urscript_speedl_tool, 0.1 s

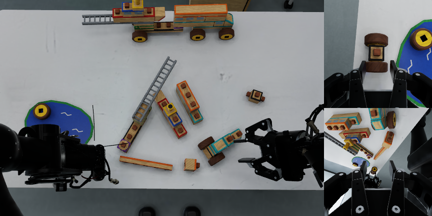R 192 789 105, -62 78 8, 22 27 -94, 46. L -303 940 79, -45 89 1, -4 -3 100, 45. Camera 1005, 0 97 26, 100 0 0

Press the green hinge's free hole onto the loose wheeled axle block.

speedl(in_tool([0.000, 0.000, 0.000, 0.00, 0.00, 0.00]), a=5) # right
rq_move(119) # right
speedl(in_tool([-0.083, 0.046, -0.050, -0.17, -0.54, -0.40]), a=5) # left
rq_move(119) # left
